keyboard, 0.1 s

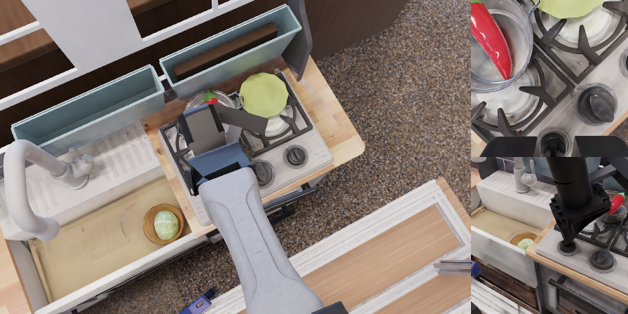R -19 716 123, 8 96 26, 95 0 -30, 6. Camera 746, 1 97 25, 100 -1 0

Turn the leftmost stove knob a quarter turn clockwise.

> a1 e8 x6
